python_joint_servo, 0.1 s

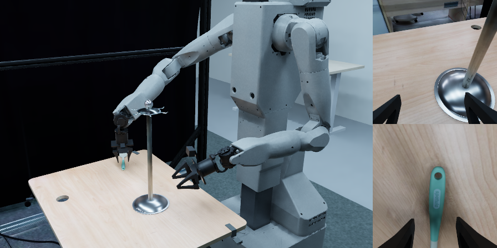R joints -44 -44 68 71 6 -44 60, 606 -305 31, 0 -1 -100, 93 -37 0, 45. L joints -9 10 -6 -100 4 20 12, 592 166 130, 89 -30 -35, -32 -95 0, 70. Torso joints -345. Base. Camera 1200 1143 775, -52 -78 -34, -83 55 0
right.servo_j([-0.774, -0.769, 1.196, 1.243, 0.107, -0.764, 1.050])
right.gripper.move(0.045)
left.servo_j([-0.154, 0.170, -0.101, -1.742, 0.069, 0.351, 0.213])
left.gripper.move(0.070)
torso.move(-0.345)
base.move(0.000, 0.000, 0.000)

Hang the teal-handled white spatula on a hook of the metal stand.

right.servo_j([-0.770, -0.764, 1.196, 1.235, 0.107, -0.759, 1.044])
left.servo_j([-0.153, 0.172, -0.123, -1.739, 0.083, 0.276, 0.255])
left.gripper.move(0.067)
